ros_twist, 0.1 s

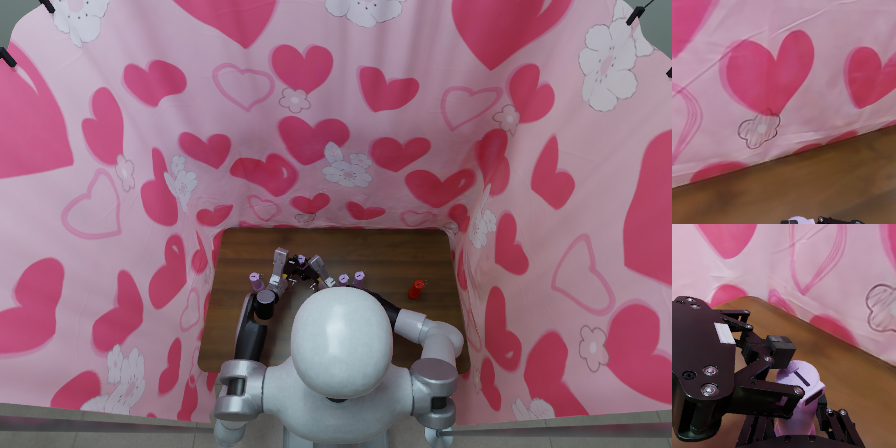R 489 144 80, 68 68 -28, 70 -71 0, 37. L 485 161 138, 86 -29 -42, -32 -95 0, 0. Camera -90 7 1364, 51 0 -86, 1 -100 0

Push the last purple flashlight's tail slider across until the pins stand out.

right_twist: {linear: {x: 0.000, y: 0.000, z: 0.000}, angular: {x: 0.00, y: 0.00, z: 0.00}}
right_gripper: {position: 0.026}
left_twist: {linear: {x: -0.001, y: 0.003, z: -0.061}, angular: {x: 0.00, y: 0.00, z: 0.00}}
left_gripper: {position: 0.000}
